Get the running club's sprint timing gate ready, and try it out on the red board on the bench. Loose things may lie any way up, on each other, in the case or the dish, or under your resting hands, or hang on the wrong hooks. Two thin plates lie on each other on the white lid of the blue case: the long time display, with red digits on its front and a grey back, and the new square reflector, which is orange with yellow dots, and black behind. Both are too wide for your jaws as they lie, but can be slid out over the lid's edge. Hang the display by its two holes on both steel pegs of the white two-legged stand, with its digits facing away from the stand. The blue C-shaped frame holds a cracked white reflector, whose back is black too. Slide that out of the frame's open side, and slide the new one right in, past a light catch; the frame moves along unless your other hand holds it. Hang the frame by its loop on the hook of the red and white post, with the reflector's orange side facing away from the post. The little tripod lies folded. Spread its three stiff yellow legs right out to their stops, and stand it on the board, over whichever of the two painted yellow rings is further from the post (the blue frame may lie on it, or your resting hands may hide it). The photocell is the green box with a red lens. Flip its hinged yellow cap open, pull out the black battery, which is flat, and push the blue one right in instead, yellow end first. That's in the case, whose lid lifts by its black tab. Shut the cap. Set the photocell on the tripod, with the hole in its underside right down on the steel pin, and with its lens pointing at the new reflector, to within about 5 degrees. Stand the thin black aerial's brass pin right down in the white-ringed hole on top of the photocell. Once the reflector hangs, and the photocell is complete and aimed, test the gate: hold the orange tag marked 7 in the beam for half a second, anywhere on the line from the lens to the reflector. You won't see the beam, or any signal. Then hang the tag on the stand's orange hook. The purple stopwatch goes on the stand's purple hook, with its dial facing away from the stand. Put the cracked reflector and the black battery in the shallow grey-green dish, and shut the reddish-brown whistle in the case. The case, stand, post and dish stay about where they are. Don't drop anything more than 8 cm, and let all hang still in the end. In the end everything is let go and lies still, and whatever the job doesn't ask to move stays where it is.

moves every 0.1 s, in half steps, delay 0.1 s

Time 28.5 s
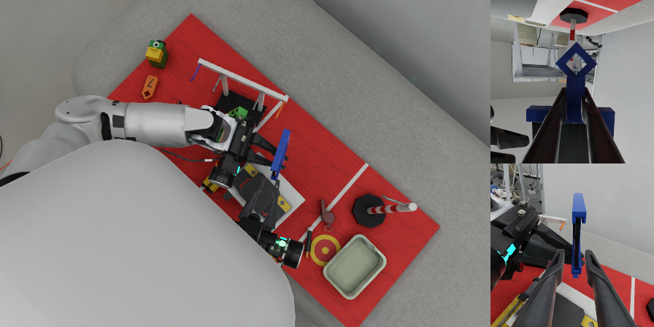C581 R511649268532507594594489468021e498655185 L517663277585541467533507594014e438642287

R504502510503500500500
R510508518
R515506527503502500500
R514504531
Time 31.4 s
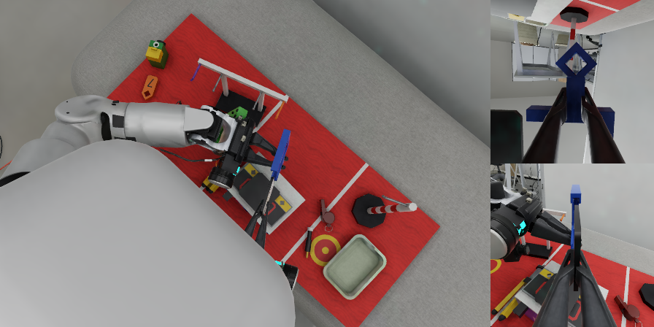C581 R509649258532506594594490468004e499652175 L517663277585540467533507594014e438642287

hold
hold
R500500492
R499502484497500497497
R523518477485502484497
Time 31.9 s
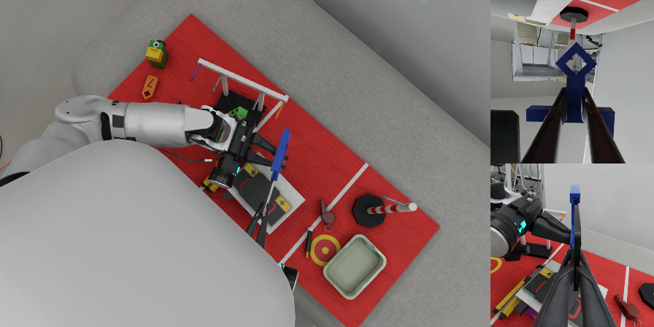C581 R509649257532506594594489468004e500652174 L517663277585540467533507594014e438642287

R545532472473502473497
R564546465462500459497
R577554458454500450497
R584556457452502449497
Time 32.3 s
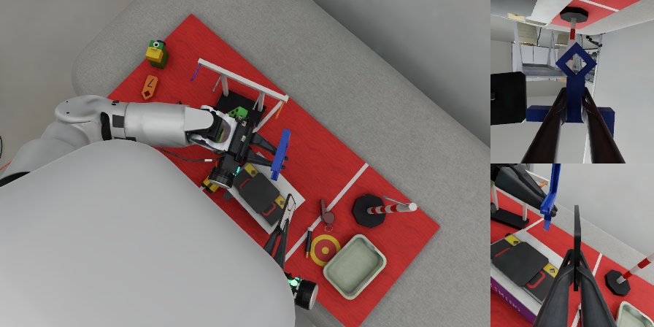C581 R519657251536519591588461473004e506648168 L517663277585540467533507594014e438642287

R582556458452502449497
R582556458452502449497
R585554458452502449497
R585554458451502450497
